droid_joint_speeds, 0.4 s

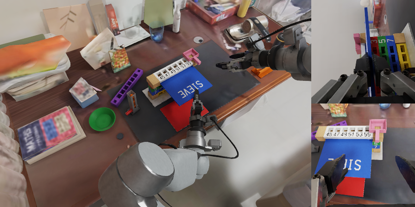R joints -107 -35 92 115 147 -25 45, 575 -131 275, 72 23 -65, 22 -97 -9, 75. L joints -46 -72 119 -111 -43 27 -66, 584 -45 127, 85 -52 1, 1 0 -100, 4. Camera 231 308 814, 47 -22 -86, -44 -90 -1

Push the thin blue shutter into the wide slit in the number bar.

[0.00, 0.00, 0.00, 0.00, 0.00, 0.00, 0.00, 0.25, -0.03, 0.00, 0.02, 0.19, 0.04, -0.17, 0.16, 1.00]
